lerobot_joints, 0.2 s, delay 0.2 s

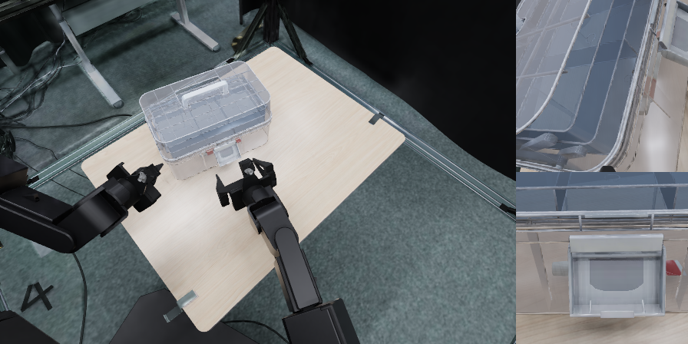R joints -32 13 49 -82 -33 10 20, 499 78 100, 56 79 -26, 82 -58 0, 99. L joints 50 -55 -100 128 -1 62 -62, 391 215 172, 93 0 -38, -23 -79 -57, 0. Camera 182 -137 744, 45 22 -86, 45 -89 0
{"right_j1.pos": -31.8, "right_j2.pos": 13.3, "right_j3.pos": 49.2, "right_j4.pos": -82.4, "right_j5.pos": -32.7, "right_j6.pos": 10.5, "right_j7.pos": 20.0, "right_grip.pos": 99, "left_j1.pos": 50.1, "left_j2.pos": -54.6, "left_j3.pos": -100.3, "left_j4.pos": 127.8, "left_j5.pos": -1.3, "left_j6.pos": 62.4, "left_j7.pos": -61.9, "left_grip.pos": 0}

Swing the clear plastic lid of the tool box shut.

{"right_j1.pos": -31.7, "right_j2.pos": 13.1, "right_j3.pos": 49.0, "right_j4.pos": -83.0, "right_j5.pos": -32.9, "right_j6.pos": 10.2, "right_j7.pos": 20.0, "right_grip.pos": 100, "left_j1.pos": 50.1, "left_j2.pos": -54.6, "left_j3.pos": -100.3, "left_j4.pos": 127.8, "left_j5.pos": -1.3, "left_j6.pos": 62.4, "left_j7.pos": -61.9, "left_grip.pos": 0}
